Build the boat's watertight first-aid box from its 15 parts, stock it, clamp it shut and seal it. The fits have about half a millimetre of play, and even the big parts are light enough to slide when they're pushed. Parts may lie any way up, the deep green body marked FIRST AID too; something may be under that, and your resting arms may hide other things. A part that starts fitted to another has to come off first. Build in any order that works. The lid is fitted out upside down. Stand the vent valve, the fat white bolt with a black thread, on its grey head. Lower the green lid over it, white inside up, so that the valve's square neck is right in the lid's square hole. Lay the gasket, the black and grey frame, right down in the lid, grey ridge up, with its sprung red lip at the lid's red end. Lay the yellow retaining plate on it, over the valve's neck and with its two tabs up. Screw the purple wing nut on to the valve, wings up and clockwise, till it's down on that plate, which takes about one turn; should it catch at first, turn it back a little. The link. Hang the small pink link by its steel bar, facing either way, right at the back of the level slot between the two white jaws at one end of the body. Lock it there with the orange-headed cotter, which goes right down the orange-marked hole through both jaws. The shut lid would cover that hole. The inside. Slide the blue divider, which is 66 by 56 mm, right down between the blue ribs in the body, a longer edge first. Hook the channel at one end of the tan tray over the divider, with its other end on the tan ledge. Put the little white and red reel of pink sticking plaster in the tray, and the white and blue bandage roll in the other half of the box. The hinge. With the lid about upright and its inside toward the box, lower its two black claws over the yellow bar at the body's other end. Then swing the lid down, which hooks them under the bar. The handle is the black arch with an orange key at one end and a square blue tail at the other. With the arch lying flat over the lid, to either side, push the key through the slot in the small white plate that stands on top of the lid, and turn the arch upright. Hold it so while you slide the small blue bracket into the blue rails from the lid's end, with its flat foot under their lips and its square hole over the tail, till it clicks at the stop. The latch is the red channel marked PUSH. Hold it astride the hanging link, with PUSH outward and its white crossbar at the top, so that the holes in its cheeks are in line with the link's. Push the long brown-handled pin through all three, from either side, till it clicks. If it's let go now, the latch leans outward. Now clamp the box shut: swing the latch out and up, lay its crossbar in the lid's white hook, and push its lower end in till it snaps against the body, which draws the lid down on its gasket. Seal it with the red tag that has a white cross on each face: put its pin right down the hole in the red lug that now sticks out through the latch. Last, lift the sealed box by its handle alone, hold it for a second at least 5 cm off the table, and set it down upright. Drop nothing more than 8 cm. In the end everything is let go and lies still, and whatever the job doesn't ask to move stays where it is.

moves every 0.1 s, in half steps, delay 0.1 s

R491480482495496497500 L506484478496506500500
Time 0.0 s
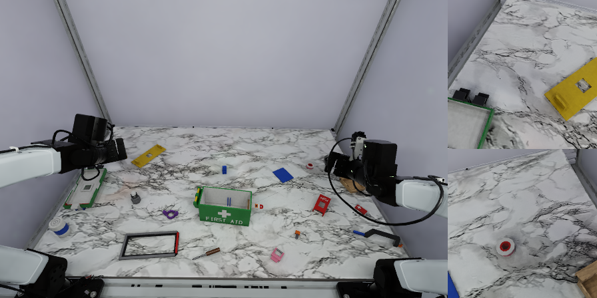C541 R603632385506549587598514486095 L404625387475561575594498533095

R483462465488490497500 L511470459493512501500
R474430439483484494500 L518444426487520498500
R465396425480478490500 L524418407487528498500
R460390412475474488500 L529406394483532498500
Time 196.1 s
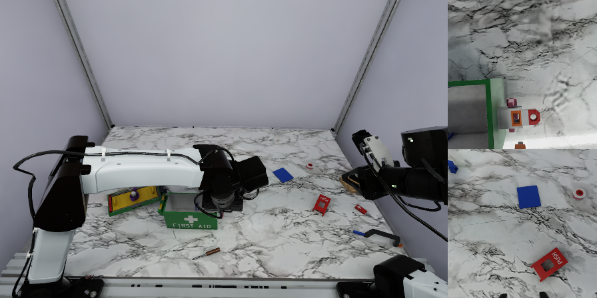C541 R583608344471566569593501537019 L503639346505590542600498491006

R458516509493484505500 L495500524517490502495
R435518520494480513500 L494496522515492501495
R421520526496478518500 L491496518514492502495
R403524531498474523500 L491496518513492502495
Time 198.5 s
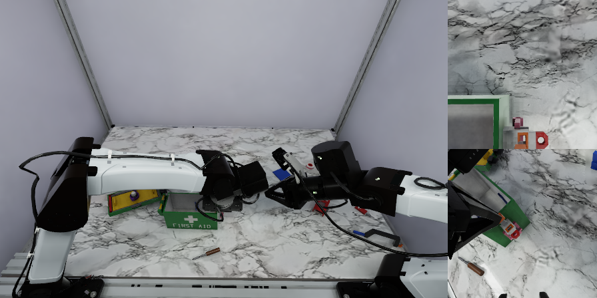C541 R533624344426558535561535571019 L502640349503587550600500496006

R476518482494490508500
R479516483495490506500
R485514484496492505500
R487510485496492505500
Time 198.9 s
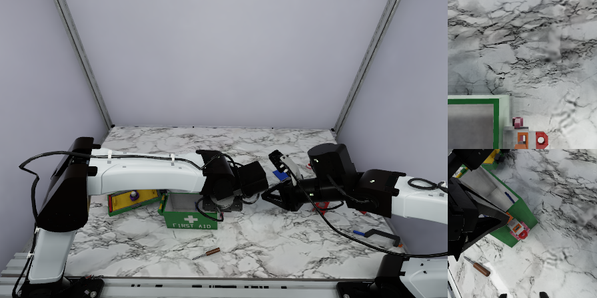C541 R531625343424557532559537572019 L502640349503587550600500496006

R491510487496494505500
R493512488496494505500
R493512488496494503500
R493512488496494503500
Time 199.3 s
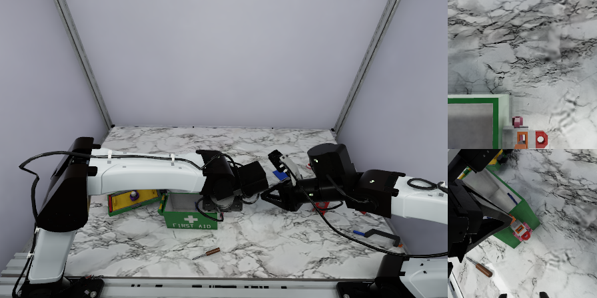C541 R531625342424556532558537572019 L502640349503587550600499495006

R494510490496496503500
R495506493
R497502496
hold
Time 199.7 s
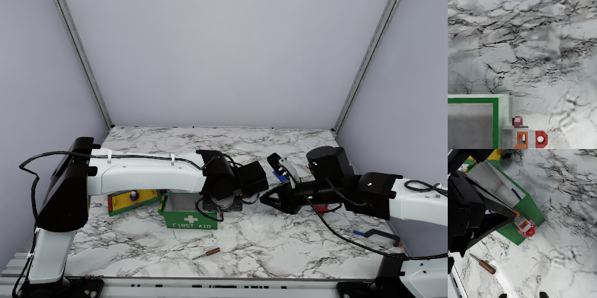C541 R530627341423556529556539573019 L502640349503587549600499495006

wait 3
L502504501
L502510501
L502508501
L502508501
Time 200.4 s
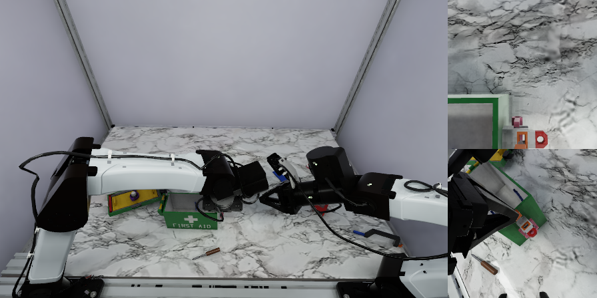C541 R530626341422555529556540573019 L502640349503587550600499495006

L502508501
L500508500
L500508500
L500508500
L500508500
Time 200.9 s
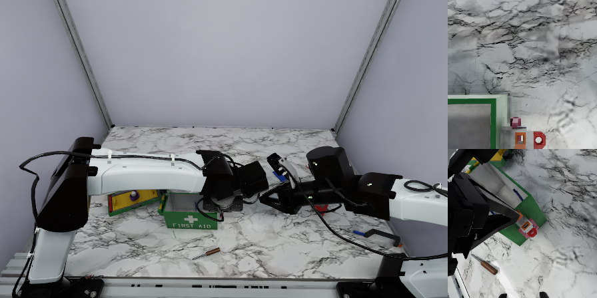C541 R530626341422555529556540573019 L503640349503587550600499495006

L500506500
L500506500
L500506500
L500504500
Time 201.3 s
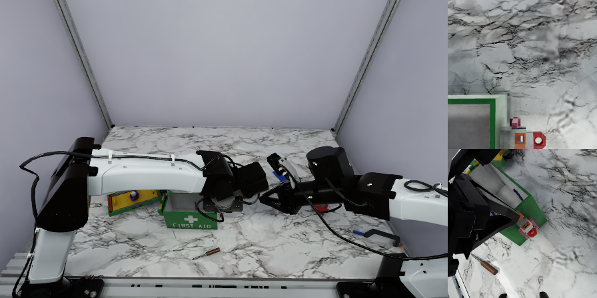C541 R530626341422555529556540573019 L503640349503587550600499495006

L500504500
L500504500
L500504500
L500504500
hold
L499504502
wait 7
L500504500
L502510501
L502514501
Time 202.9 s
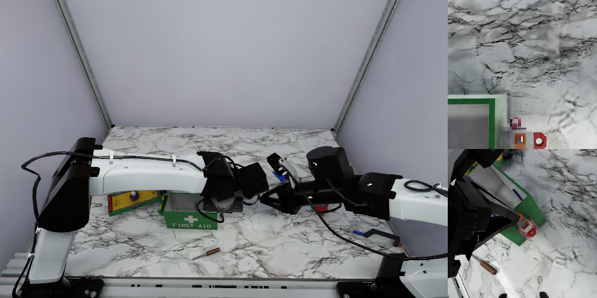C541 R530626341422556529556540573019 L503641349503587550600499495006

L500520500
L500520500
L500520500
L500518500
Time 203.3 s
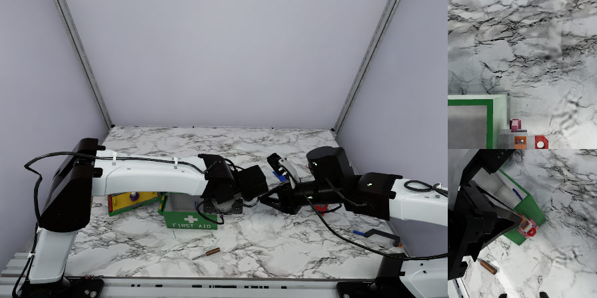C541 R530627341422556529556540573019 L503643349503587549600499495006

L500520500
L500514500
L500510500
L500506500
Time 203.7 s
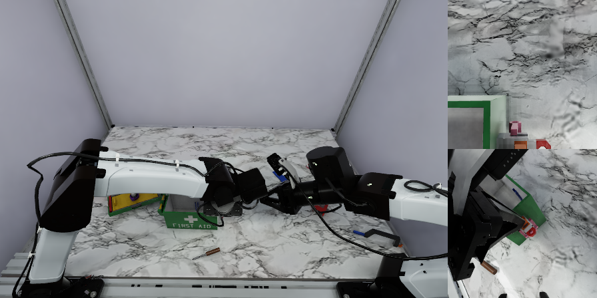C541 R530627341422556529556540573019 L503645349503587550600499495006

L500504500
hold
hold
L500502500502498501514
L498502499502498501511
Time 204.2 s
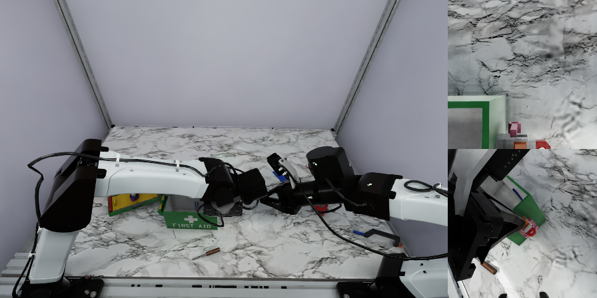C541 R530627341422556529556540573019 L503646349503587550600499495006

L500502500502500501509
hold
hold
hold
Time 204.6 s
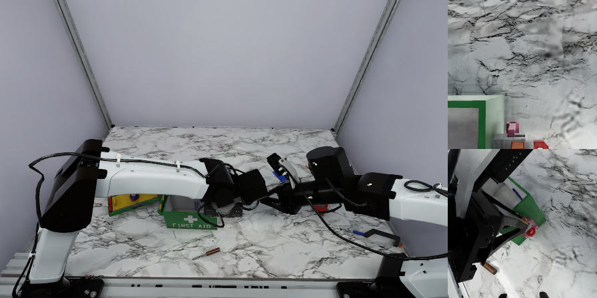C541 R530627341422556529556540573019 L503646349503587550600499495017

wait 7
L495488493499498502500
L490474484
L493462477
L500448473
L501448480
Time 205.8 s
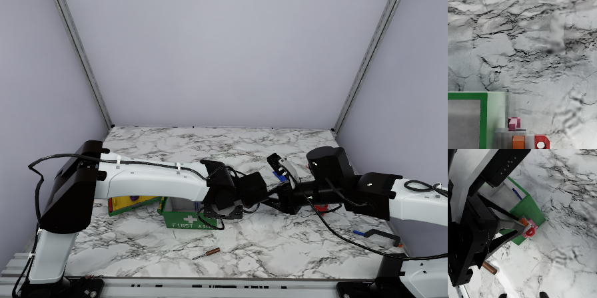C541 R530627341422556529556540573019 L503646347502587550600501495016

L503454490
L501466498501498494500
L502468501501498494500
L504468502501500494500
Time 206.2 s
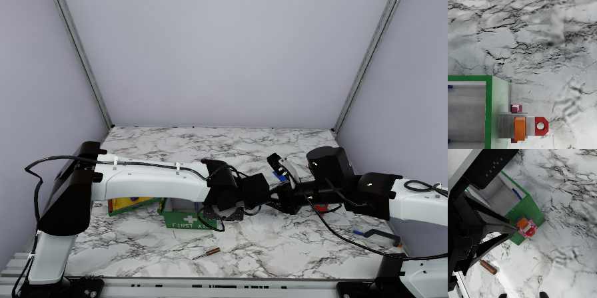C541 R530627341422556529556540573019 L502643345500587550600502495016

L504468502501500494500
L506472501502500492500
L504478500501500494500
L503482499
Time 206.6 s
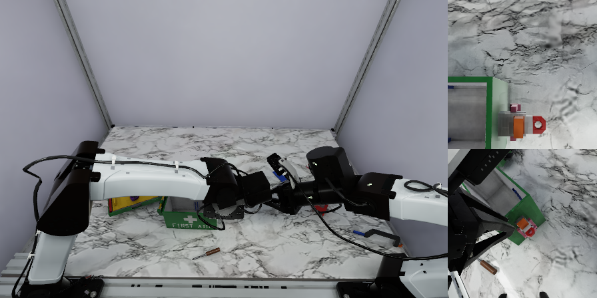C541 R530627341422556529556540573019 L503641345501587550600501495016

L502490501
hold
hold
L503504499
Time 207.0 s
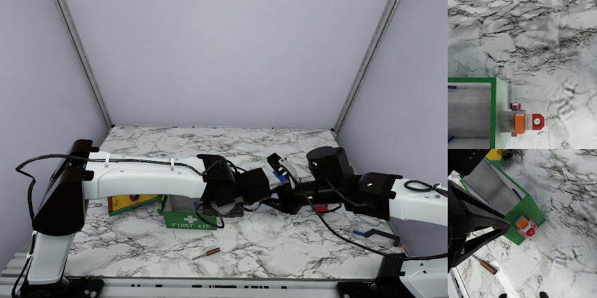C541 R530627341422556529556540573019 L503639345502586550600500495016

L503502499
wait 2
L501504498
L501504498
L501504498
L500504500
R507506512495508497540 L500504500
R515510525489518495540 L500504500
R524518543481530493540 L501504498
R529522556473540491528 L501504498
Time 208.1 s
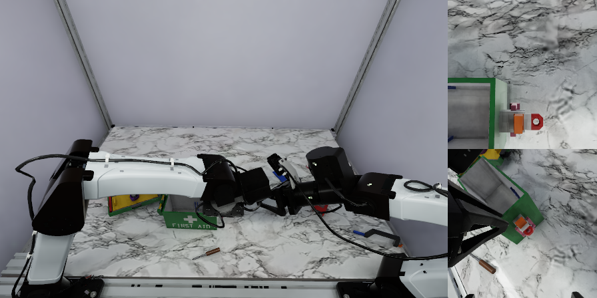C541 R531628342424558530559541570065 L503639345503586550600500495016

R534522567471548491521 L501504498
R539524567469550492507
R540524566469552492500
R542528565467552491500
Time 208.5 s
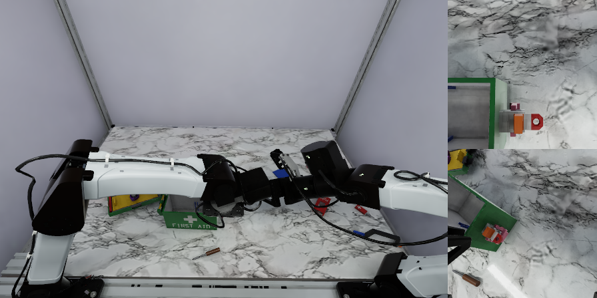C541 R534631350433565536572545553086 L503639345503586550600500495016

R542528565467552491500
R543528563467552491500
R544530561468552489500
R543530558468552489500
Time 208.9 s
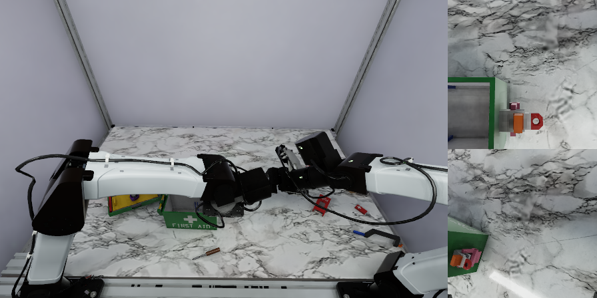C541 R539634359445573540583548528086 L503639345503587550600500495016

R546530557466552488500
R548532556465554490500
R549532555465554490500
R550534553466554488500
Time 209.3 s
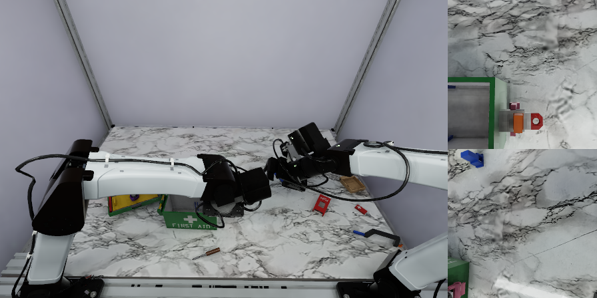C541 R543638368457581540589546502086 L503639345503587550600500495016

R549534550466552488500
R550534548466552488500
R553534547464552487500
R554534546464554487500
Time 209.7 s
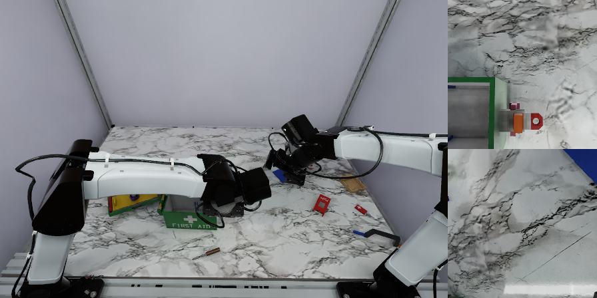C541 R548641376469588536588541475086 L503639345503587550600500495016

R554536544462554486500
R556536540462554486500
R558536537462552486500
R557536534461552484500
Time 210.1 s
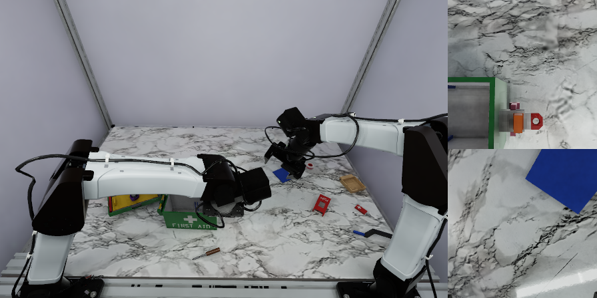C541 R553645387481594528580531448086 L503639345503587550600500495016

R559536530461552484500
R557536525461552484500
R552532507467540486500
R549528499468536487500
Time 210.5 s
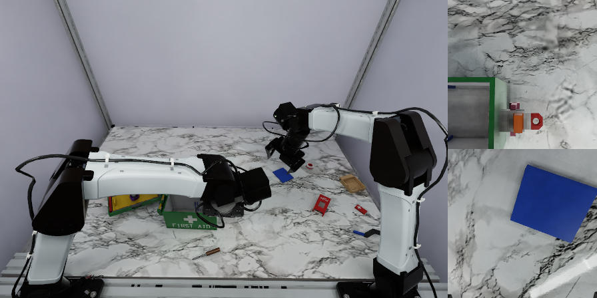C541 R556648395489597520569522431086 L503639345503587550600500495016

R544522497471532486500
R541520502473530487500
R539522501475528488500
R540522490477522489500
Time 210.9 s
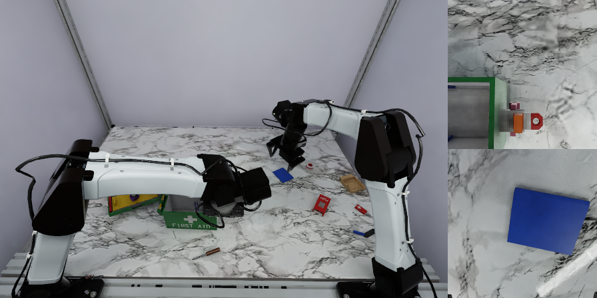C541 R559650398493599513560515422086 L503639345503587550600500495016

R536518489478520490500
R536516490480520490500
R534516494480520490500
R536520495480520490500
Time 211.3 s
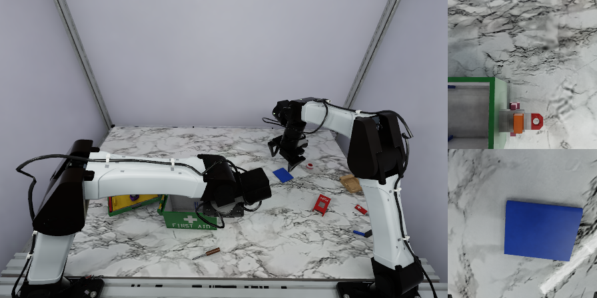C541 R560651400495600508555510417086 L503639345502587550600500495016

R534518490480516490500
R529516485483512490500
R527512482486510491500
R525510481488508492500
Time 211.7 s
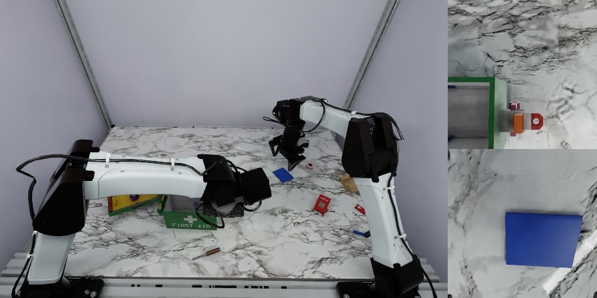C541 R562652401496600505551506414086 L503639345502587550600500495016

R524512483488508492500
R524512483488508492500
R523510484490506493500
R518508491494504495500
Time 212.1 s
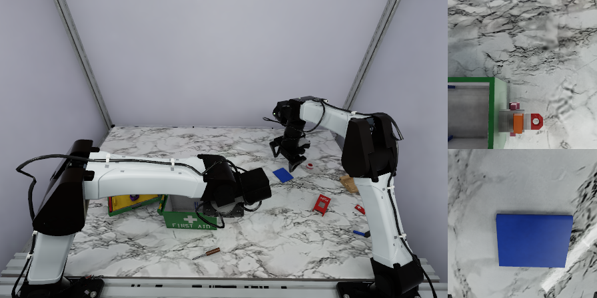C541 R563653399498600501549502413086 L503639345503587550600500495016

R511504496
R503504499
hold
hold
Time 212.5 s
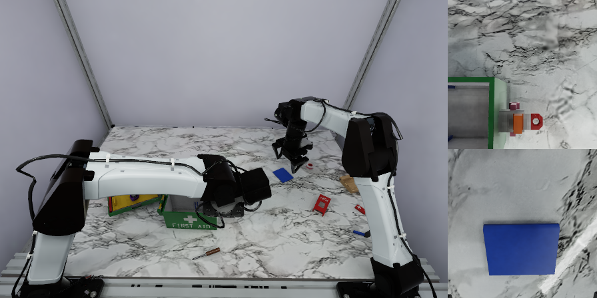C541 R565653399500600500548500412086 L503639345503587550600500495016

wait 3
R492518503
R488534507504496502500
R488534507
R491542505
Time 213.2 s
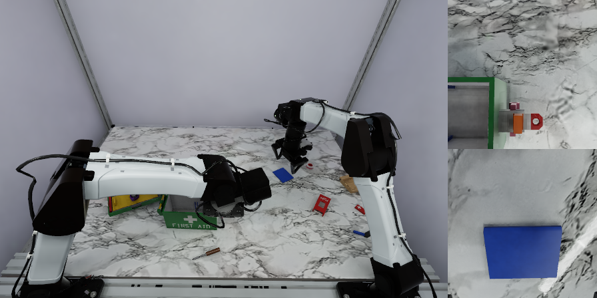C541 R565655399500600500548500412086 L503639345503587550600500495016

R494540504
R495532502
R494530504
R493528505
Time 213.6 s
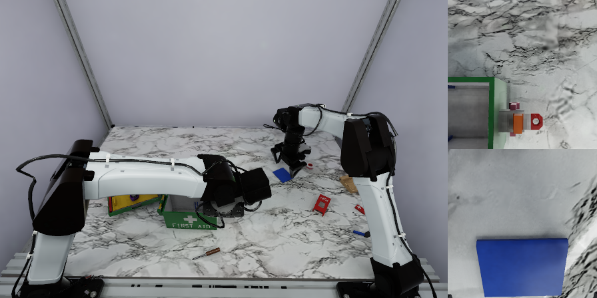C541 R565659399500600500548500412086 L503639345503587550600500495016

R494530504
R496532498
R495532497498498499500
R495530496
